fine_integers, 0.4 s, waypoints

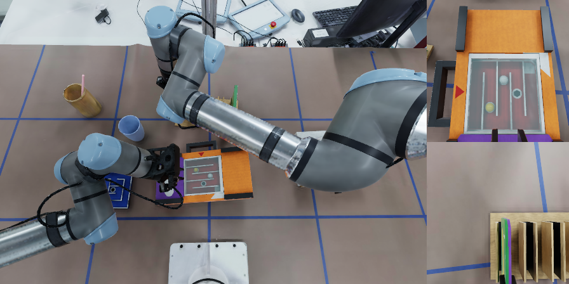R 629 103 147, 0 0 -100, -12 -99 0, 7. L 342 94 114, 2 -46 -89, -100 -5 0, 27. Camera 191 -3 820, 35 -2 -94, -2 -100 2
62941,10346,14667,-31344,1935,-33,741,34171,9372,11413,20073,-19159,4852,2735

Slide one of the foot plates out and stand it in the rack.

63018,10448,12957,-31351,1940,-49,0,34181,9369,11417,20068,-19159,4853,2744
